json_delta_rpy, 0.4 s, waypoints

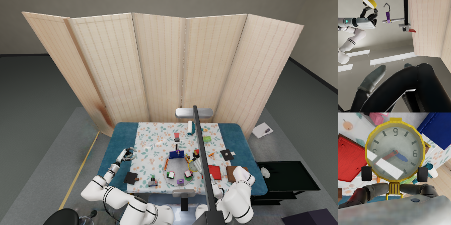R 350 -162 185, 62 -16 -77, 66 63 40, 17, tips 2 96 112, -11 116 141, -15 84 77, -31 79 71, -50 84 67. L 397 331 245, 13 -97 21, 98 15 10, 29, tips 25 95 121, 49 120 140, 39 79 81, 55 75 68, 71 79 61. Camera -112 74 1216, 70 -1 -72, -2 -100 -1

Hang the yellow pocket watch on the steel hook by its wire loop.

{"right": {"position": {"x": 11.2, "y": 61.2, "z": 4.0}, "rotation": {"roll": -15.7, "pitch": -11.4, "yaw": 16.2}, "grip": 0.00, "index": {"index_x": 0.0, "index_y": -0.1, "index_z": 0.0}}, "left": {"position": {"x": 0.1, "y": 0.0, "z": -0.1}, "grip": 0.34, "thumb": {"thumb_x": -0.3, "thumb_y": 0.4, "thumb_z": -0.7}, "index": {"index_x": 0.0, "index_y": -0.2, "index_z": 0.0}}}
